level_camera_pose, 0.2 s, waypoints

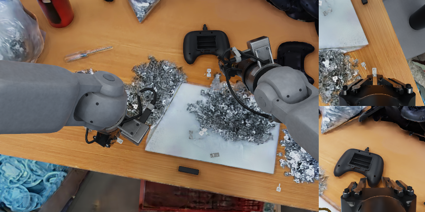R 170 1024 463, -23 77 60, 93 0 36, 35. L -104 1025 246, 0 100 0, -52 1 -85, 8. Camera 1038, 0 95 30, 100 0 0
R543756366477577560593500536035 L474756311500600500448501415008

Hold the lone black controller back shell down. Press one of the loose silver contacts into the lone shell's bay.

R543756366476577560593500537029 L474756312500600500448500415004
